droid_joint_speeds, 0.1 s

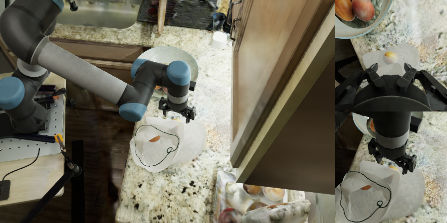R joints -208 -64 90 -116 -90 -87, 630 -180 114, 0 0 -100, 86 -51 0, 83. Camera 490 -757 1121, 9 52 -85, 98 -18 0

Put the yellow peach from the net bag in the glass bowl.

[0.00, 0.15, 0.13, -0.29, 0.00, 0.00, 0.02]
